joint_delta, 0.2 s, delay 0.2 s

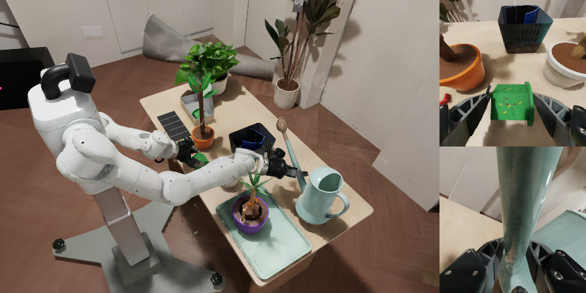R joints -47 -72 56 -44 6 25 -31, 703 -363 140, 84 -50 -23, -23 -70 68, 28. L joints 83 -80 -36 -105 -52 33 70, 399 -23 52, 72 -2 -70, -3 -100 0, 68. Camera 83 -829 1082, 31 59 -74, 89 -46 0

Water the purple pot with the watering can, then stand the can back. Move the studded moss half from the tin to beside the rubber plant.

R500500500500500500500472 L509493494521524494475489
